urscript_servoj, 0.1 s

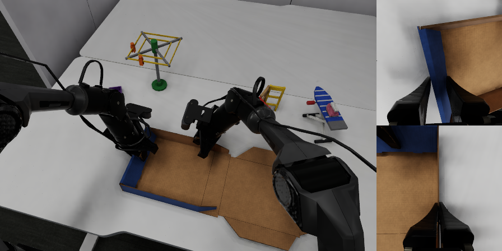R joints 28 139 -108 27 53 -73, 420 20 40, 2 44 -90, 100 -2 1, 2. L joints -15 114 -65 -16 43 5, 336 170 33, 1 -18 -98, -20 -96 18, 30. Camera 5 -61 689, 57 15 -81, 25 -97 0
servoj([0.4870, 2.4271, -1.8880, 0.4672, 0.9328, -1.2728]) # right
rq_move(249) # right
servoj([-0.2666, 1.9857, -1.1290, -0.2727, 0.7430, 0.0864]) # left
rq_move(179) # left

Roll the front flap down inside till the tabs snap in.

servoj([0.4764, 2.4307, -1.8964, 0.4594, 0.9225, -1.2377]) # right
rq_move(255) # right
servoj([-0.2655, 1.9859, -1.1285, -0.2746, 0.7430, 0.0906]) # left
rq_move(182) # left
